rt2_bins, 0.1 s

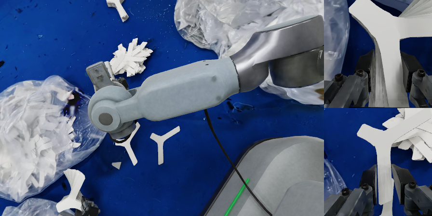R 525 -91 93, 46 -27 -85, -49 -87 0, 21. L 362 255 97, 56 1 -83, 18 -98 11, 28. Camera 250 -1 758, 13 -17 -98, -81 -59 0

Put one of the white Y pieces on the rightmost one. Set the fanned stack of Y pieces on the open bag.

0 121 123 129 129 128 122 229 132 128 127 127 129 128 212
